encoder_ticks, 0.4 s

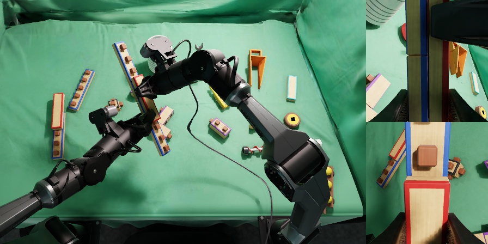R joints 35 114 -108 36 58 -12, 351 87 228, 12 69 -71, 60 -62 -50, 31. L joints -44 72 -32 -43 -15 -7, 292 83 193, 79 -49 -36, -11 -70 70, 32. Camera 0 0 851, 38 -2 -92, -2 -100 1
2448,3343,821,2456,2704,1912,31,1551,2866,1680,1555,1879,1968,32

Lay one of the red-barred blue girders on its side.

2448,3343,820,2456,2704,1912,0,1549,2866,1678,1533,1879,1989,0
